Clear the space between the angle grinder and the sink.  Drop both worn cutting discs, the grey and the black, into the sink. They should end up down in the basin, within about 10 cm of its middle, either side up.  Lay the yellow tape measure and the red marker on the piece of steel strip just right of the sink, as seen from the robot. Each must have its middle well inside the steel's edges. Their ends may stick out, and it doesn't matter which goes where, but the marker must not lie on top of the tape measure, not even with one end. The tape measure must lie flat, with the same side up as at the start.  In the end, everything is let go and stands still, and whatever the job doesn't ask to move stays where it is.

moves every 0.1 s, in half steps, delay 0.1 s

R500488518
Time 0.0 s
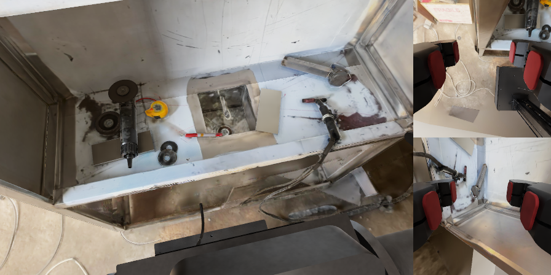C564 R618627330481560578488420559106e688606246 L377628279498594533598495520106e347579222

R500480537 L499504494
R485468570498500502500 L499504494
R470460594496502501500 L499502496
R437478593493502503500
R409500583491502504500
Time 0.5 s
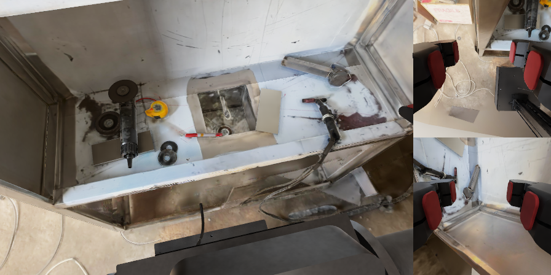C564 R614620344480560577490420560106e686598247 L377628279498594533598495520106e347579222

R390522564488502508500
R383534551488502508500
R379546538488502508500e423390524
R379552531486502507500e414394531
R378558523486502509500
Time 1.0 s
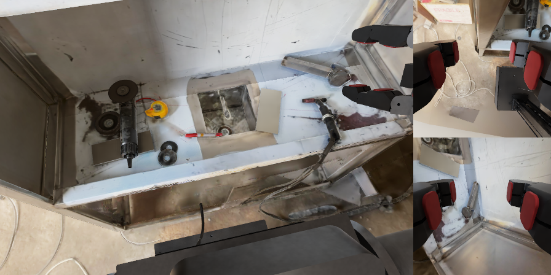C564 R584625362477566572499426567106e669567253 L377628279498594533598495520106e347579222

R379562519486502509500
R380564515486502509500
R379566511486502509500
R379570509486504509500
R380572507486504509500
